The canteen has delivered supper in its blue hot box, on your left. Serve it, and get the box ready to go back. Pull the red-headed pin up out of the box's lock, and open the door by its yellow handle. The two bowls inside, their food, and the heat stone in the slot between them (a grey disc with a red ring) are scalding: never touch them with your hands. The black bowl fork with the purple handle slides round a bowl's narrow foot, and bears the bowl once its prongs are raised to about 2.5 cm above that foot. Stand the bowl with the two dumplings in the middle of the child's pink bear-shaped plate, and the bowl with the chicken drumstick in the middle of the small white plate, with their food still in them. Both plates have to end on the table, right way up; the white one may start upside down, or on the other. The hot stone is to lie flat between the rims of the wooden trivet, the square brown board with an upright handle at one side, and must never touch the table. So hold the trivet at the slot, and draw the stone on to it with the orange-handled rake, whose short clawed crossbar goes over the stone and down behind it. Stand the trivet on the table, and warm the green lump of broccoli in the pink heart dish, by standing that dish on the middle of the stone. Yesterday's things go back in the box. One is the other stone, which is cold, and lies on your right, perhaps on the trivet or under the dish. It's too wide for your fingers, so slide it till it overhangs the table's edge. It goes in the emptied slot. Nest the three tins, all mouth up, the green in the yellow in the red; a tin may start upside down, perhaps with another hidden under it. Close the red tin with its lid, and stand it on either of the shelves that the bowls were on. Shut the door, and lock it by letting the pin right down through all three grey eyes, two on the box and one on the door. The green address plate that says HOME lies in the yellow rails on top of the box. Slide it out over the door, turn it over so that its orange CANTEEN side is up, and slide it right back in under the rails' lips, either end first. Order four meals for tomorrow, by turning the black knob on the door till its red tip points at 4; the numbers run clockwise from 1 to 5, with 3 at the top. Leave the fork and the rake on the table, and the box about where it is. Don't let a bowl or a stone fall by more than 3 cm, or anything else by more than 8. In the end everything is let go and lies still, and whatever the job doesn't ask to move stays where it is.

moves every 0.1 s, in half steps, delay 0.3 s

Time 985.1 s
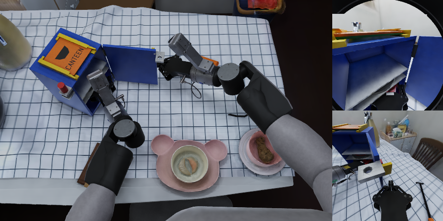C568 R493693368421544543548500588000e588647273 L442703358448534578583500555063e453664232

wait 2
L512494481
L525486465501500501500
L540486454
L548488449500502503500
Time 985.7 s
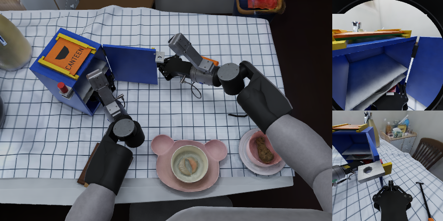C568 R493693368421544543548500588000e588647273 L443702357448534578583500556068e453664231

L549492459
L544498469
L531498481
L524500484
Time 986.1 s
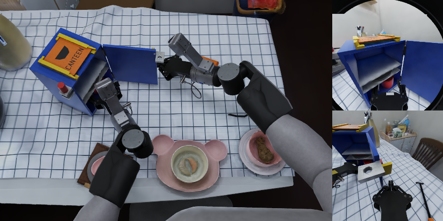C568 R493693368421544543548500588000e588647273 L450699349447532579583501555068e454665225

L510500491
L506502495
hold
hold
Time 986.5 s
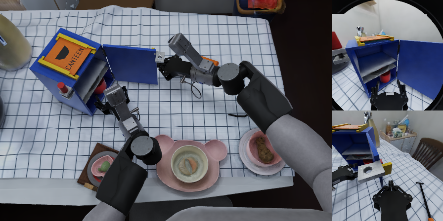C568 R493693368421544543548500588000e588647273 L455698345448533579584501555068e456666223

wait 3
L503496479500506494500
L505492458501514486500
L502488426501524480500
L500480406503530476500
L495472392504536475494e406426364
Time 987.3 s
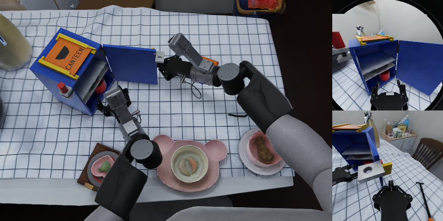C568 R493693368421544543548500588000e588647273 L457698342452534581585497552068e453665218

L491466388507540475494e399396365
L475462388510542481489
L469458396511544488489
L460452415513546497489
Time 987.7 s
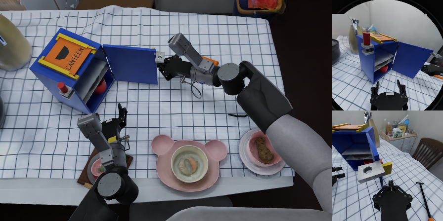C568 R493693368421544543548500588000e588647273 L458692324480537591593478530066e436653196

L454450434513548502489
L446448463512548511489
L440448484512548516489e469410504
L440444511510546520489e486452502
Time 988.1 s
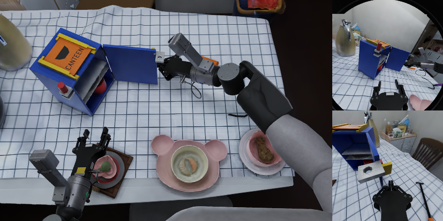C568 R493693368421544543548500588000e588647273 L453681306515527595594467495053e415624181

L433442530508542525492
L440436550508544527500
L444438563507544529500e468502560
L456444568504538526500e469506570
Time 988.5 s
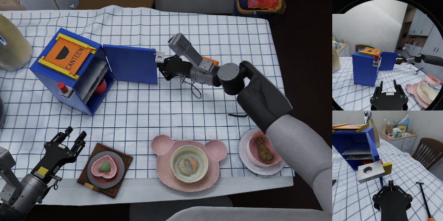C568 R493693368421544543548500588000e588647273 L443670304545523586589478459039e407607184

L462446569503532521500
L477460552502524517500
L482472543501516513500
L491482526500512506500
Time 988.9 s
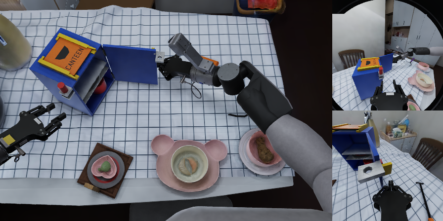C568 R493693368421544543548500588000e588647273 L434659315565531569574494433037e401605195

L493484522501508504500
L497492511
L498496504
hold
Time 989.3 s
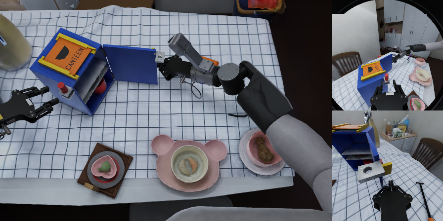C568 R493693368421544543548500588000e588647273 L431654322570536562566499425037e397602206

L499496501
L500496503
L500496503
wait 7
R499500477501500501507 L512508511500500500495
R497498454 L526514523500502500495
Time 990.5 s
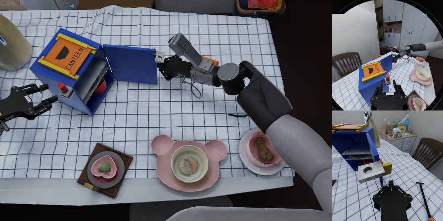C568 R493693368421544543548500588000e588647272 L431653323570537561565500424037e397601208

R494504436 L530518522499502501494
R491504433 L527518519499502501494
R483504432 L522516513500502500494
R477504435 L516514509499500501495
R470506436 L507510505
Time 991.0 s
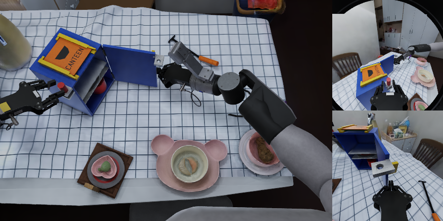C568 R493692360421543544549499587000e593650267 L435655327571536561565500424032e396599213

R465506437e495524461 L504504499
R463508440e489524464 L503504497499500499495
R457508442 L501504499500500500495
R451508447 L501504499500500500494
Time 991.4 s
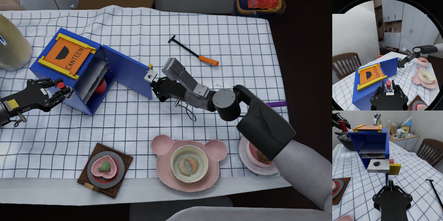C568 R488692348421543544549499587000e595654261 L438657329570537561565501424028e396597216

R446508449 L500504497500500500494
R442504458 L500504497500500500494
R438502464 L500504497500500500494
R445500471 L500504497499500501494
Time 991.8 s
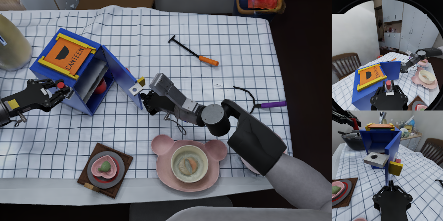C568 R481694338421543544549499587000e592658256 L438657329571536561565500424022e396597217

R453502475 L499504499499500501494
R467502484 L499504499500500500495
R474502486 L500504497500500500495
R486502494 L499504499499500499507
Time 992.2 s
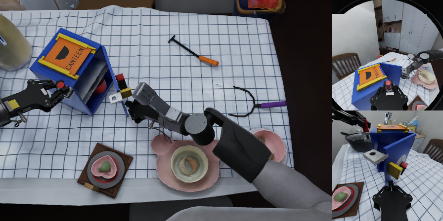C568 R470693333421543544548499587000e586660254 L438657329571536561565501424018e396597217

R493502495
R497504497 L499504499
R497502497 L499504499
R497502497 L500504497
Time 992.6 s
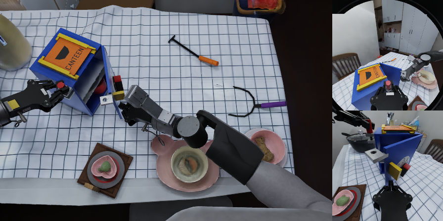C568 R466693331421543544548499588000e584660254 L438657329571536560565500424018e396597217

R496502496
R496502496
R497502497
R497502497
R497502497
R497502497
R497502497
R497502497
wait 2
L500486500
L500470500
R485500498 L500460503
R468500497 L501458504
R459496496 L501466504
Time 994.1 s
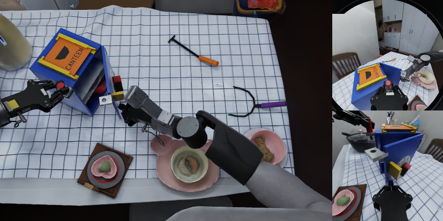C568 R466694331421543544548500588000e583660254 L438657329571537560565500424018e396597216

R459494499 L501470504
R460496503 L501480504
R459496505 L501486504
R460496506 L503490503
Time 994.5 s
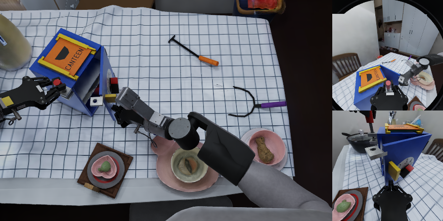C568 R460694330421543543548500588000e578660255 L438651328571537560565499424018e396599213

R460496506e472484525 L503490503
R461496505e476484527 L501490504
R467494505 L501490504
R471494504 L501490504
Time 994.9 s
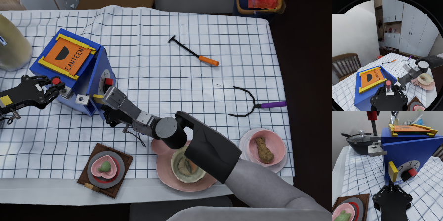C568 R452694330421543543548500588000e571659257 L438650328571537560565499424018e396599212

R474496504 L501490504
R480496504 L501490504
R483496505e490486519 L501490504
R490496504e499488517 L501492504
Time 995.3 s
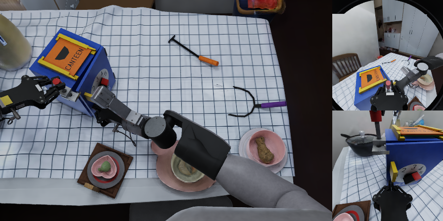C568 R446694330421543543548500588000e567657260 L438650328571537560565499424018e396599212

R498496504 L501494501
R501496504 L501496501
R501496504
R501496504
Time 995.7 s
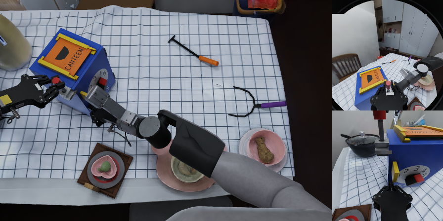C568 R443694330421543543548500588000e564655262 L438649329571537560565500424018e396599212

R501496504
R500496503
R500496503
R500496503
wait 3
L500504500
L500506500
L499510499
L499514499
L499516499
L497516497
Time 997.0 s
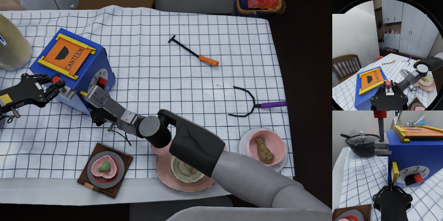C568 R443694331421543543548500588000e565655262 L438649329571536560565500424018e396599213

L497516497
L496516498
L497516497
L497514497
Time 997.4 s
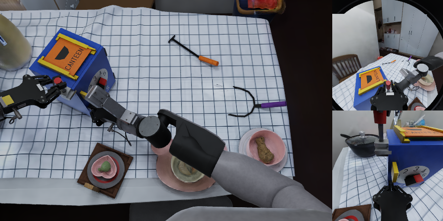C568 R443694331421543543548500588000e565655262 L438650329571536560565500424018e396599213

L497514497
L497514497
L497516497
L497516497
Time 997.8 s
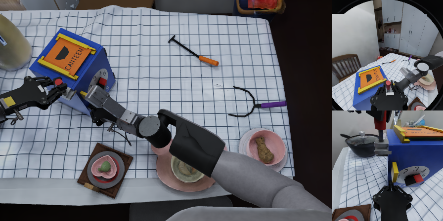C568 R443694331421543543548500588000e565655262 L438652329571536560565500424018e396598214

L497514497
L497514497
L497516497
L497516497
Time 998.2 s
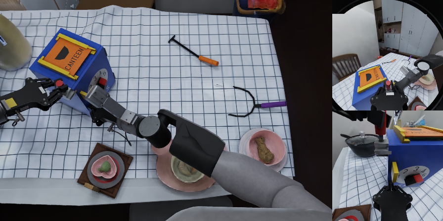C568 R443694331421543543548500588000e565655262 L438654329571536561565500424018e396598215

L497514497
L497510497
L497508497
L497508497
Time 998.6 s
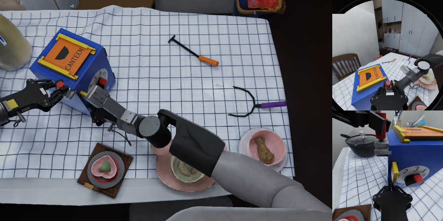C568 R443694331421543543548500588000e565655262 L438655329571535561565500424018e396598216

L497508497
L497508497
L497508497
L497508497
L497506497
L499504499
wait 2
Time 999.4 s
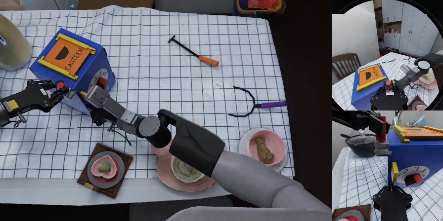C568 R443694331421543543548500588000e565655262 L438656329571536561565500424018e396597216

R500498500500502500490 L499502499499502501518
L499502499499502501518
L500500500500500500512
hold
hold
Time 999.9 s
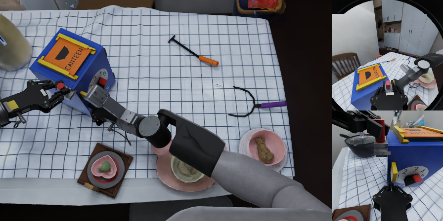C568 R443694331421543544549499587000e565655262 L438657328571536560564500423027e396597216

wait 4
R521490487500500500514
R541478477500500500507
R563474471500500500521 L484488488500500500505
R573472465500500500517 L467476475500500500505
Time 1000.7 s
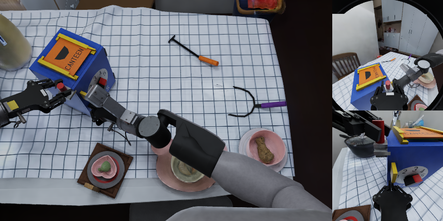C568 R443693330421543544549500587001e566655262 L438657328571536560564500423034e396598216

R563476471500500500523 L454464469500498500507
R548484479499500499513 L451460466503498500506
R535490488499502499512 L460466474503498500506
R525494492500502500507 L470476481
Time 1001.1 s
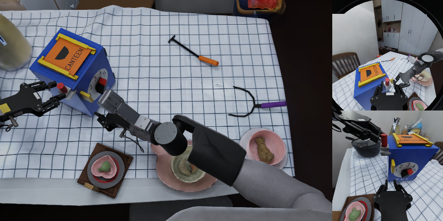C568 R454686324421542544548500588024e578658258 L434654325572537559564499423037e396600211

R514500495e520496504 L478482487
R508504501e512494508 L482488489
R505504503 L490494495
R505502503 L494498500
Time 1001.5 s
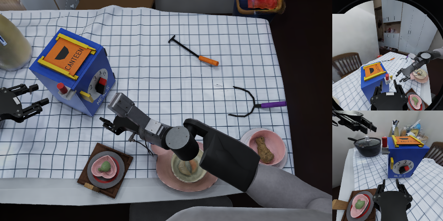C568 R459683321421542544549500587039e584659256 L427648319571537560564500423043e398603203

R505504503
R504504504
R503504503
R503504503
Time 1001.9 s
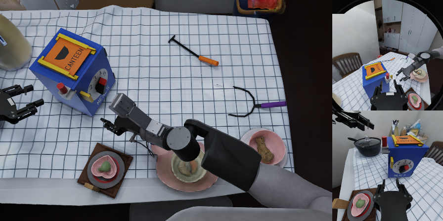C568 R460683321421542544549500587039e585659257 L426647318571537560565500424043e398604202

R505504503
R505504503
R503504503
R503504503
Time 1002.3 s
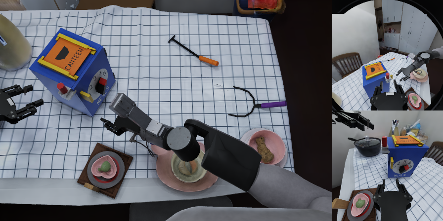C568 R460683321421542544549500587039e585659257 L425647318571537560565500424043e398604202

R503504503
R503504503
R504504502
R504504502
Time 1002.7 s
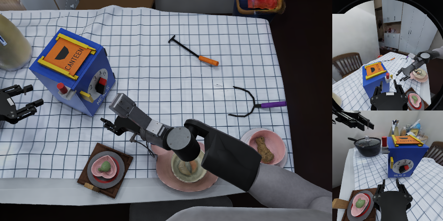C568 R460683321421542544549500587039e585659257 L425647318571537560565500424043e398604202

R503502503
R503502503
R503502503
R503504500
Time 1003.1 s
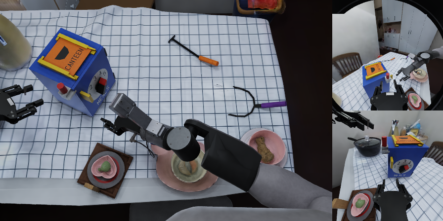C568 R460684321421542544549500587039e585659257 L425647318571537560565500424043e398604202

R503504500
hold
hold
hold
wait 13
done
